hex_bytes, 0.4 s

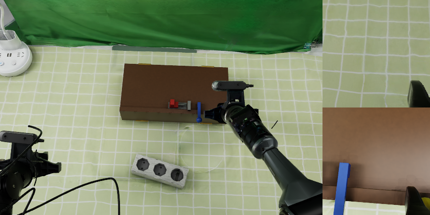R 187 922 417, -1 86 50, 100 -1 3, 17. L -305 855 258, 4 83 56, 100 -1 -6, 23. Camera 1027, 0 91 42, 100 0 0

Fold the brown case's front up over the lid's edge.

7FA8037F87FB7F57F7D87800800800800800800C4D
